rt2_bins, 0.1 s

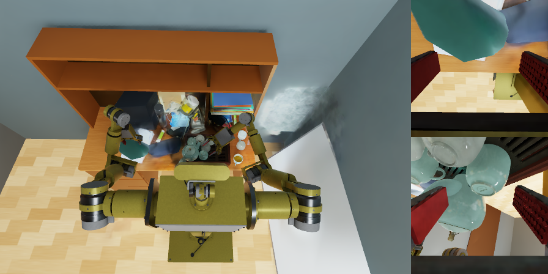R 413 -31 115, -28 68 -68, -80 -56 -23, 71. L 416 427 187, 0 -2 -100, 3 -100 2, 83. Camera -143 2 1349, 47 -2 -88, 1 -100 2

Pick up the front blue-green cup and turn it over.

0 124 138 122 128 128 128 30 128 128 128 128 128 128 0
